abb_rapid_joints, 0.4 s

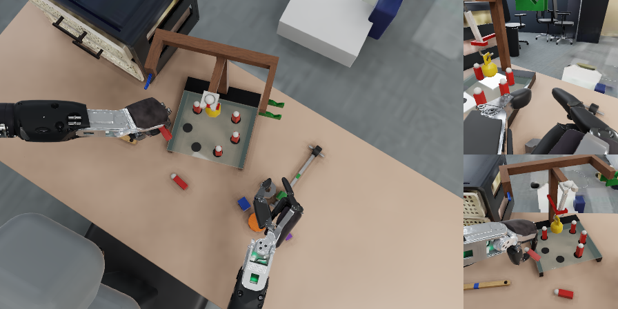R joints -14 -23 -5 -115 -19 33 -20, 419 -274 144, 90 40 -18, 40 -91 0, 24, tips 23 26 159, 9 59 150, -2 34 79, -16 33 80, -26 24 71. L joints -85 38 -75 -79 -10 23 -21, 441 31 77, 26 -16 -95, 69 -66 31, 15, tips -23 30 159, -10 54 146, 2 34 81, 17 32 80, 27 23 72. Camera 226 -231 1097, 21 8 -97, 39 -92 1
T_ROB_R: MoveAbsJ [-14.1,-23.1,-4.7,-114.7,-19.4,33.2,-20.5], vmax, fine, tool0;
T_ROB_R: g_MoveTo 24.3;
T_ROB_R: Set_thumb [23.0,25.9,159.4];
T_ROB_R: Set_index [9.1,58.8,149.7];
T_ROB_R: Set_middle [-1.9,33.9,79.2];
T_ROB_R: Set_ring [-16.1,33.2,79.7];
T_ROB_R: Set_little [-25.7,24.4,71.3];
T_ROB_L: MoveAbsJ [-85.3,37.9,-75.3,-79.0,-10.1,22.7,-20.8], vmax, fine, tool0;
T_ROB_L: g_MoveTo 14.6;
T_ROB_L: Set_thumb [-23.5,29.9,158.8];
T_ROB_L: Set_index [-10.1,53.5,146.4];
T_ROB_L: Set_middle [1.5,33.8,80.7];
T_ROB_L: Set_ring [17.0,32.3,80.3];
T_ROB_L: Set_little [26.5,23.4,71.8];

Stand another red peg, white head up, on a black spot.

T_ROB_R: g_MoveTo 31.3;
T_ROB_R: Set_thumb [23.0,26.7,159.2];
T_ROB_R: Set_index [9.1,58.1,149.5];
T_ROB_L: MoveAbsJ [-93.2,35.0,-85.2,-78.3,-25.1,19.2,-19.1], vmax, fine, tool0;
T_ROB_L: g_MoveTo 0.0;
